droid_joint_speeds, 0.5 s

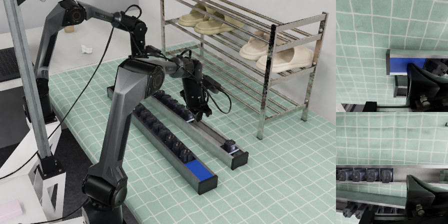R joints 28 119 -90 -3 49 25, 421 -93 74, 26 9 -96, 8 -99 -7, 0. L joints -2 115 -84 0 60 -8, 398 281 55, 2 1 -100, 6 -100 -1, 0. Camera -214 -938 777, 44 72 -54, 85 -52 0

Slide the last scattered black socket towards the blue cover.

[-0.01, -0.01, -0.01, 0.00, 0.03, -0.01, 1.00, 0.00, 0.00, 0.00, 0.00, 0.00, 0.00, 1.00]
